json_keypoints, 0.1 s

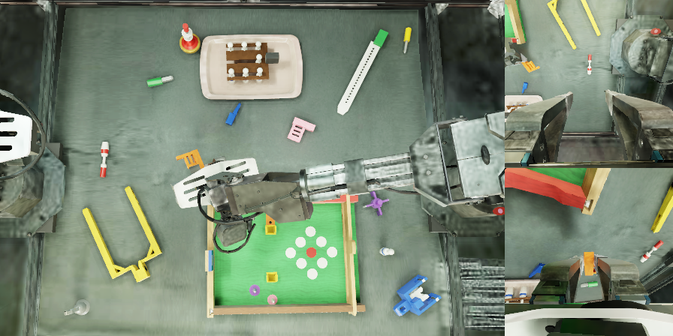R 27 80 78, 32 35 -88, -37 90 22, 12. L 1 294 339, 0 0 -100, 0 100 0, 36. Camera -116 -4 858, 18 -2 -98, 0 -100 2
{"right": {"points": [-11.4, 38.2, 183.8, 32.6, 65.4, 74.4, 20.9, 94.4, 81.5]}, "left": {"points": [1.0, 293.7, 458.7, 1.3, 321.8, 338.7, 1.4, 265.5, 338.7]}}

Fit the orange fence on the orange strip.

{"right": {"points": [-26.0, 20.1, 198.2, 4.3, 61.5, 89.3, -0.6, 79.5, 96.6]}, "left": {"points": [1.1, 293.7, 458.7, 1.4, 322.0, 338.7, 1.4, 265.4, 338.7]}}
